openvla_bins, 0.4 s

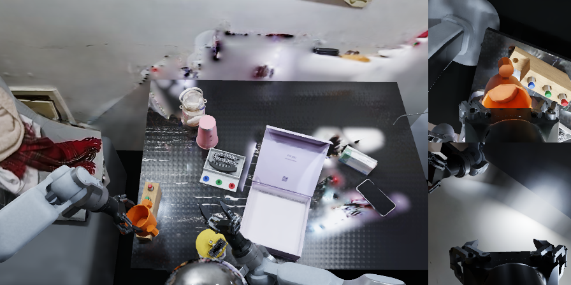R -16 176 1090, -55 -80 -25, 61 -17 -78, 101. L -240 247 1187, 47 46 76, -31 -72 62, 85. Camera 1344, 1 -49 -87

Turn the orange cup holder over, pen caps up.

128 128 128 128 128 128 252 122 134 133 129 124 131 108
